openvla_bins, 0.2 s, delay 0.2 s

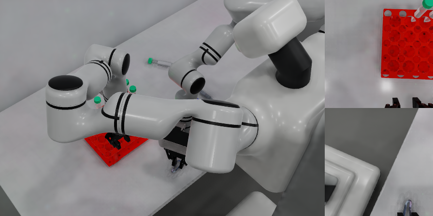R 46 164 1240, -6 72 70, -91 -32 25, 17. L -112 93 1162, 0 60 80, 72 -56 42, 27. Camera 1118, 0 -60 -80

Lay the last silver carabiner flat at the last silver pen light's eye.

152 96 151 127 96 88 0 128 128 128 128 128 128 112
